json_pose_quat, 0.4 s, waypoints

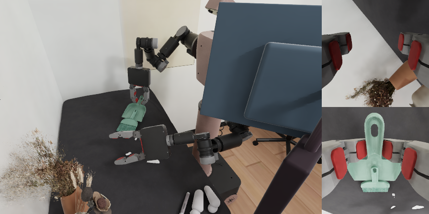R 402 -255 66, 5 5 -100, -75 67 0, 23. L 629 155 118, 84 -44 -31, 3 62 -79, 106. Camera 639 814 784, -28 -78 -56, -94 34 0
{"right": {"position": [0.402, -0.255, 0.066], "rotation": [0.035, -0.408, 0.912, 0.013], "gripper": 0.023}, "left": {"position": [0.629, 0.155, 0.118], "rotation": [0.438, -0.199, 0.785, -0.390], "gripper": 0.106}}

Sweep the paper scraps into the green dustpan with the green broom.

{"right": {"position": [0.390, -0.269, 0.072], "rotation": [0.053, -0.408, 0.911, 0.019]}, "left": {"position": [0.610, 0.145, 0.121], "rotation": [0.492, -0.230, 0.741, -0.396]}}
